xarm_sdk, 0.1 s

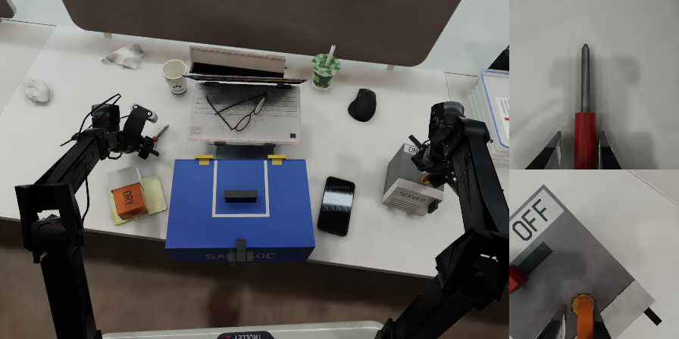R 383 -464 137, 14 -34 -93, -92 -40 0, 18. L 574 263 15, 52 -32 -79, -51 -86 0, 31. Camera 4 8 850, 49 -5 -87, -4 -100 4
right.set_servo_cartesian([382.7, -463.8, 136.6, 179.7, -21.9, -66.6])
right.set_gripper_position(179)
left.set_servo_cartesian([573.9, 262.9, 14.6, 179.8, -37.7, -30.9])
left.set_gripper_position(304)

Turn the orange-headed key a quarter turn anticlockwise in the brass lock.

right.set_servo_cartesian([383.1, -463.8, 136.8, 179.7, -21.9, -66.5])
right.set_gripper_position(54)
left.set_gripper_position(305)
